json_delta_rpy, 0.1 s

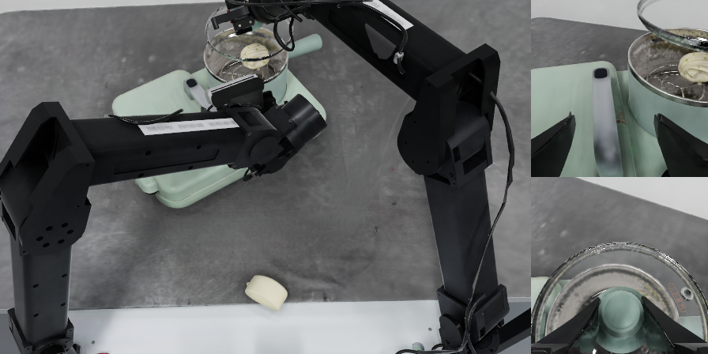R 510 -3 226, 64 32 -70, 43 -90 -1, 30. L 365 46 158, 84 39 -38, 40 -92 -4, 59. Camera -158 -13 752, 54 -1 -84, -4 -100 -1

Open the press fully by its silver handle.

{"right": {"position": {"x": 0.4, "y": 1.6, "z": -4.6}, "grip": 0.08}, "left": {"position": {"x": -2.2, "y": -0.1, "z": -4.7}, "rotation": {"roll": 0.1, "pitch": -0.9, "yaw": 0.9}, "grip": 0.63}}
